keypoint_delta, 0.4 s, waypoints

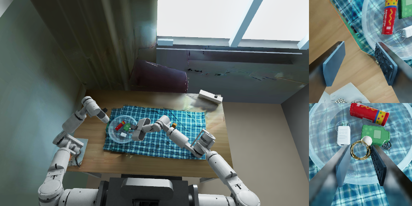R -162 1222 443, -58 78 22, 35 -1 94, 29. L -355 1155 506, 6 99 8, 75 1 -67, 41. Camera 1288, 1 87 49, 100 -1 0

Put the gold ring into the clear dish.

R487532495505497528485497474 L500500500496500503503500497
